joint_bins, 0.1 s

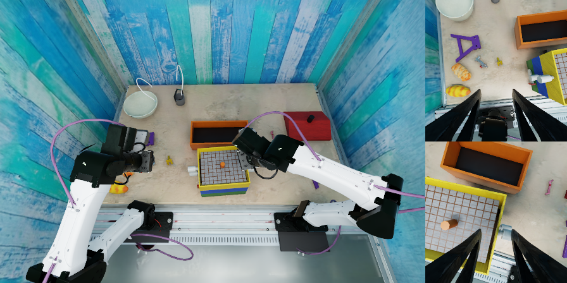R joints 56 75 68 -60 16 36, 203 -87 188, 42 14 -89, 30 -96 -2, 45. L joints -14 48 66 -79 -4 -7, 174 274 237, 47 -5 -88, -10 -100 0, 51. Camera -108 22 852, 49 3 -87, 1 -100 -2

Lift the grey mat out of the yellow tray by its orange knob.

138 136 137 121 132 142 125 128 128 128 128 128 128 141
